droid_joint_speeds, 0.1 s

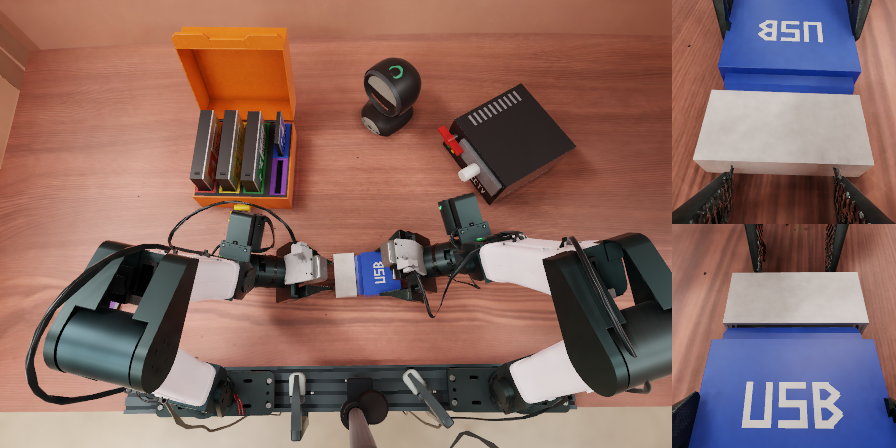R joints 17 100 30 -3 -53 -68, 209 -52 26, -5 81 -58, 100 5 -2, 82. L joints -13 102 23 9 55 64, 206 60 17, 1 -85 -53, -100 -3 2, 50. Camera 58 28 787, 31 1 -95, -1 -100 -2

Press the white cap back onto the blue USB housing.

[-0.01, 0.00, -0.02, 0.01, -0.01, -0.01, 0.55, 0.05, 0.04, 0.04, -0.18, 0.04, 0.16, 0.46]
